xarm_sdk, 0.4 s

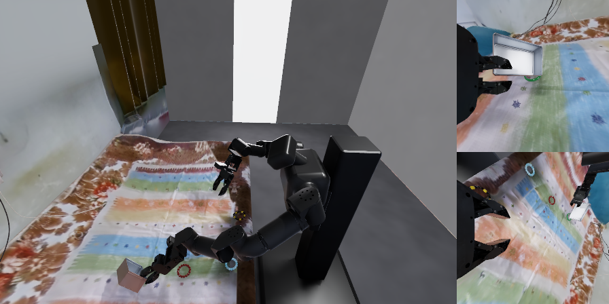R 421 -217 187, 44 39 -81, 65 -76 -1, 30. L 725 304 91, 72 21 -66, -67 -3 -74, 2. Camera 283 825 1173, 5 -84 -54, -100 -6 0
right.set_servo_cartesian([420.6, -217.3, 187.3, -179.5, -36.0, 40.4])
right.set_gripper_position(311)
left.set_servo_cartesian([725.4, 303.7, 91.1, -131.8, 6.8, -80.0])
left.set_gripper_position(20)

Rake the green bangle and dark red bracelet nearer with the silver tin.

right.set_servo_cartesian([420.4, -217.1, 187.2, -179.5, -36.0, 40.4])
right.set_gripper_position(306)
left.set_servo_cartesian([688.4, 311.2, 83.9, -131.8, 6.8, -79.9])
left.set_gripper_position(0)
